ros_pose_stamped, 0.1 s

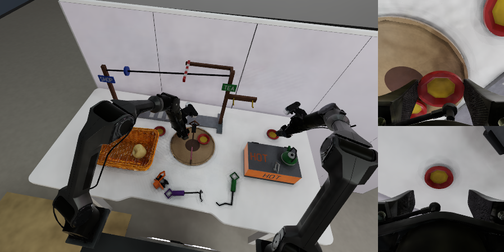R 496 -388 88, 33 29 -90, -67 75 0, 77. L 421 74 47, 14 -19 -97, 81 59 0, 59. Camera -95 -26 758, 62 8 -78, 17 -98 3
right_pose: {position: {x: 0.4956, y: -0.3879, z: 0.0883}, orientation: {x: -0.347, y: 0.910, z: 0.081, w: 0.213}}
right_gripper: {position: 0.0771}
left_pose: {position: {x: 0.4213, y: 0.0742, z: 0.0469}, orientation: {x: 0.451, y: 0.885, z: -0.053, w: 0.104}}
left_gripper: {position: 0.0589}

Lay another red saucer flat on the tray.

right_pose: {position: {x: 0.4995, y: -0.3847, z: 0.0785}, orientation: {x: -0.347, y: 0.910, z: 0.081, w: 0.213}}
right_gripper: {position: 0.0776}
left_pose: {position: {x: 0.4208, y: 0.0744, z: 0.0474}, orientation: {x: 0.452, y: 0.885, z: -0.053, w: 0.104}}
left_gripper: {position: 0.0179}
